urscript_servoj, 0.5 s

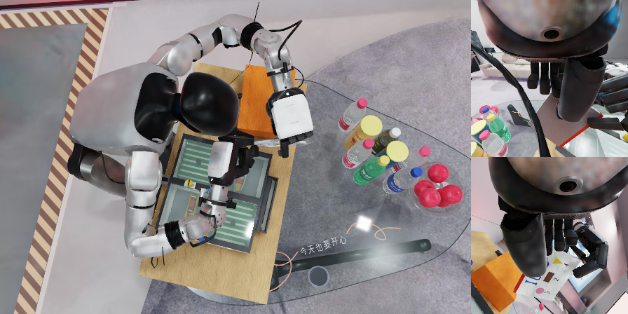R joints -35 -60 -7 -30 -101 -30 -53, 232 20 418, 65 56 -51, -40 82 40, 8, tips 6 102 211, -9 154 198, -14 78 131, -32 79 122, -51 87 115. L joints -97 69 -19 -6 2 -22 -52, 300 23 456, -34 -18 -92, -33 94 -7, 40, tips -55 -89 194, -71 -178 185, -50 -79 119, -66 -79 108, -83 -83 96. Camera 234 -315 1457, -4 27 -96, 99 16 0
servoj([-0.6134, -1.0530, -0.1186, -0.5251, -1.7593, -0.5193, -0.9315]) # right
rq_move(235) # right
set_thumb([0.006, 0.102, 0.211]) # right
set_index([-0.009, 0.154, 0.198]) # right
set_middle([-0.014, 0.078, 0.131]) # right
set_ring([-0.032, 0.079, 0.122]) # right
set_little([-0.051, 0.087, 0.115]) # right
servoj([-1.6924, 1.1988, -0.3275, -0.1037, 0.0282, -0.3878, -0.9129]) # left
rq_move(157) # left
set_thumb([-0.055, -0.089, 0.194]) # left
set_index([-0.071, -0.178, 0.185]) # left
set_middle([-0.050, -0.079, 0.119]) # left
set_ring([-0.066, -0.079, 0.108]) # left
set_little([-0.083, -0.083, 0.096]) # left

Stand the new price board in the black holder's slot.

servoj([-0.6134, -1.0556, -0.1182, -0.5241, -1.7589, -0.5231, -0.9269]) # right
rq_move(255) # right
servoj([-1.8950, 1.1375, -0.3732, 0.0479, -0.0077, -0.4001, -1.0333]) # left
rq_move(136) # left
set_thumb([-0.055, -0.090, 0.194]) # left
